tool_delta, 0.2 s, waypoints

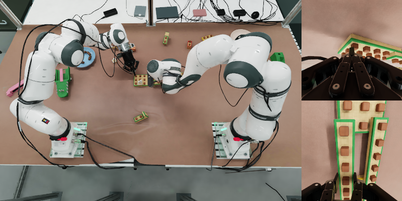R 95 1037 625, 27 92 28, -3 -28 96, 31. L -142 1047 701, 30 73 -61, 89 1 45, 0. Camera 1087, -2 91 42, 100 2 0

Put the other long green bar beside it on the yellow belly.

R518499507500501501469 L514503517498500498500
